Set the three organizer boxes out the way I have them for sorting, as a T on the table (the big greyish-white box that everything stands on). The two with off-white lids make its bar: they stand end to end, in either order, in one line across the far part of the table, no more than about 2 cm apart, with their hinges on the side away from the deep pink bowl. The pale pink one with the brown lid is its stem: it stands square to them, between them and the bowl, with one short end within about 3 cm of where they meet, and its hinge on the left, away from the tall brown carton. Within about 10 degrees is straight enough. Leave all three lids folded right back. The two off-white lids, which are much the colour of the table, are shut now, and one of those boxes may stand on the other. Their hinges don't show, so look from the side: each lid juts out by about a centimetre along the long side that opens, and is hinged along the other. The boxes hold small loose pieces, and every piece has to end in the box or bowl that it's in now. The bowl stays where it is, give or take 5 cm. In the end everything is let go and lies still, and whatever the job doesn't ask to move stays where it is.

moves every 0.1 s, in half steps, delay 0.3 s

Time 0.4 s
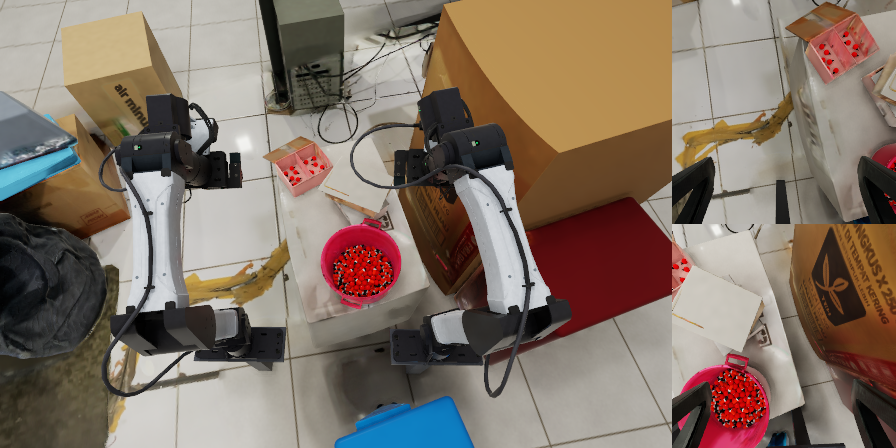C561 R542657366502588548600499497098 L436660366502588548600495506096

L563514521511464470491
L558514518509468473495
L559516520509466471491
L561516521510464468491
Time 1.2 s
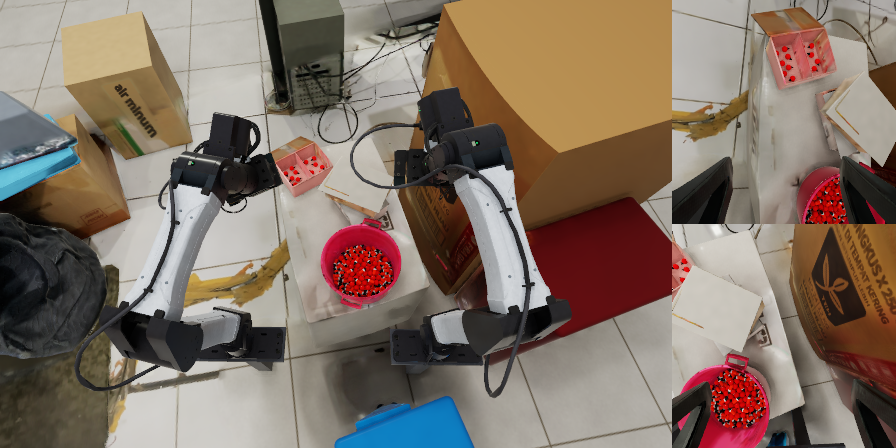C561 R542657366502588548600499497098 L458670370513584552591469528074

L562520523506466467491
L565522527506466467491
L560522526505470470495
L562526525502468468490
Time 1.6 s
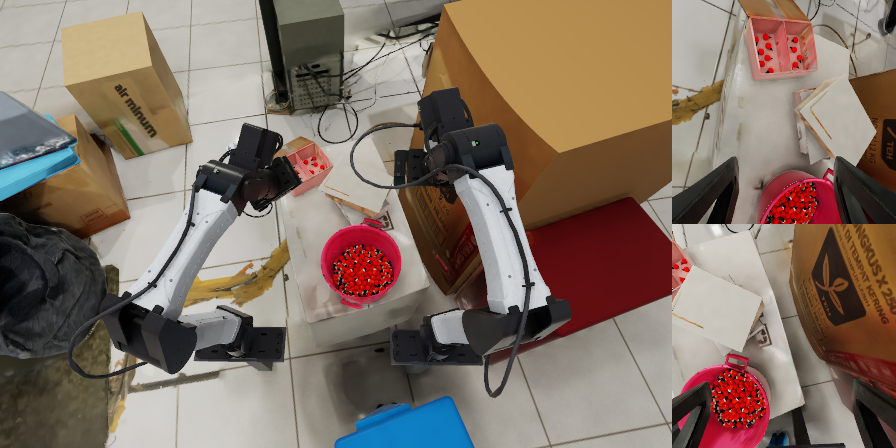C561 R542657366502588548600499497098 L468674371518582555581456538063

L567528526502466467491
L564526525500470469495
L566530524500470469500
L562528525500470469500
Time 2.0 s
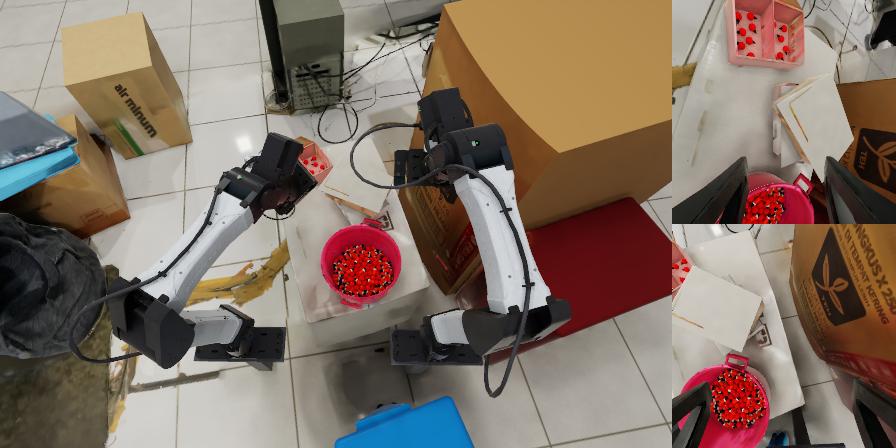C561 R542657366502588548600499497098 L479679373523579557569446548051

L562528523500472469500
L542518518500478477500
L534514518501480481500
L529510515502482483500
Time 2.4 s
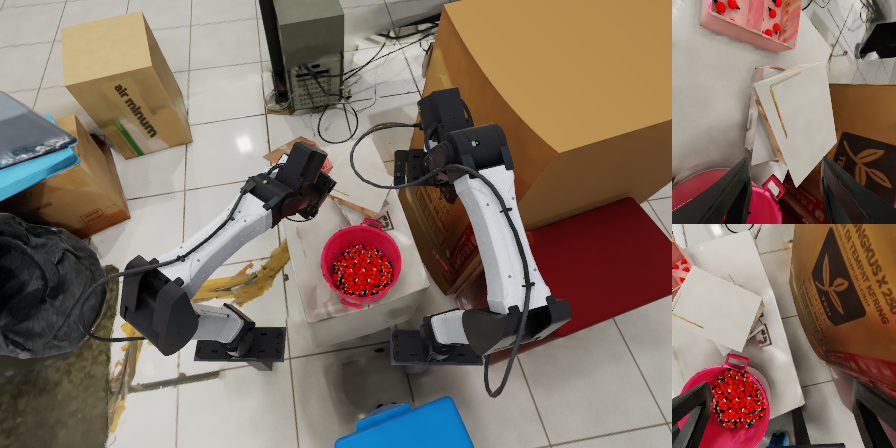C561 R542657366502588548600499497098 L490685375527577558555438556049

L530516513500484485500
L527520509499486488500
L521516509498488490500
L517514508498490492500
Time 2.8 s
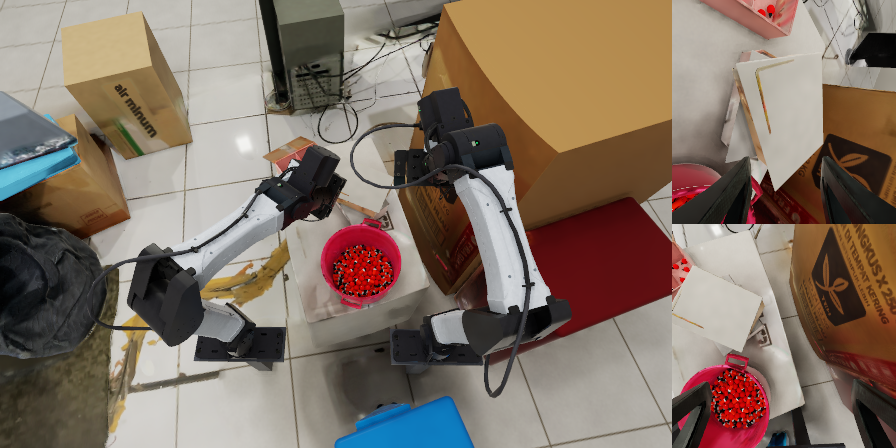C561 R542657366502588548600499497098 L496687377530574560543433560049

L516512506500490494500
L518512506500492494500
L517514504501492496500
L511514503499492496500
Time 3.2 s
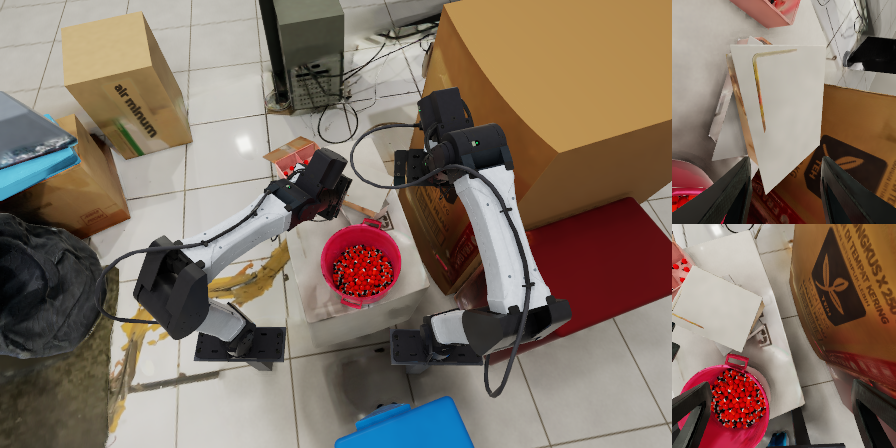C561 R542657366502588548600499497098 L499689378532573560537432563048

L505512503500494500500
L500510502
L499508502
L498510500
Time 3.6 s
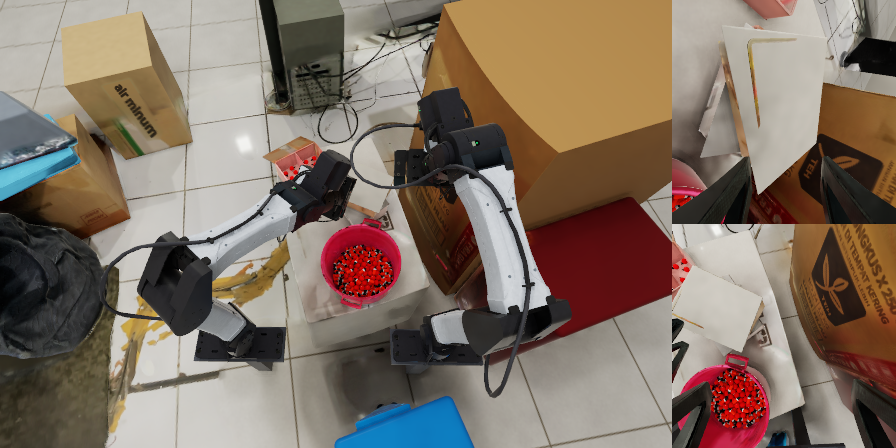C561 R542657366502588548600499497098 L502690379533572561533431564048

L498510500
L498510499
L498506500
hold
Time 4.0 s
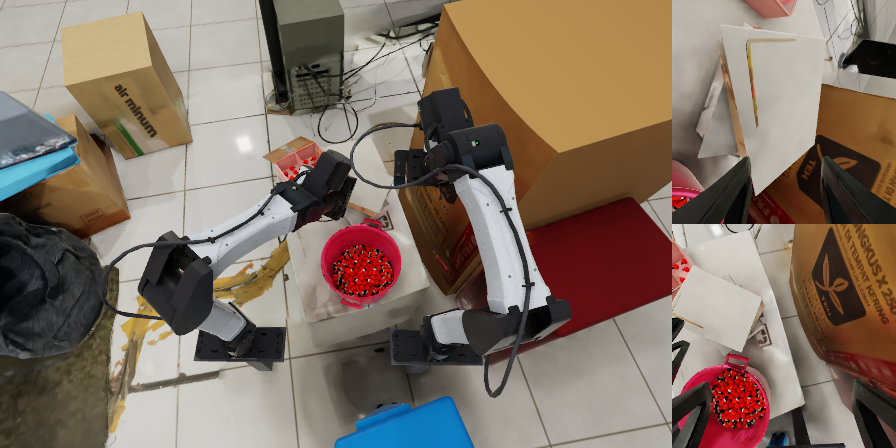C561 R542657366502588548600499497098 L502690379532572561532431564048

hold
hold
hold
L505524503
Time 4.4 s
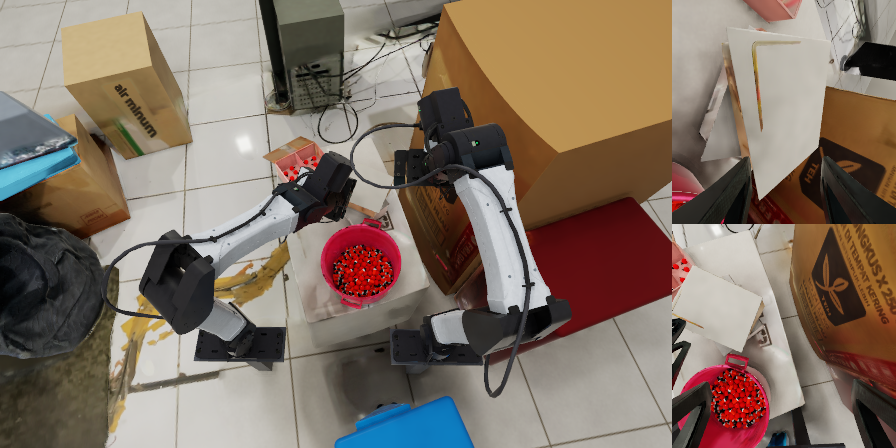C561 R542657366502588548600499497098 L502691379531572562533431565048

L508542506
L508550508
L508544508
L508528508
L508520506505500495500
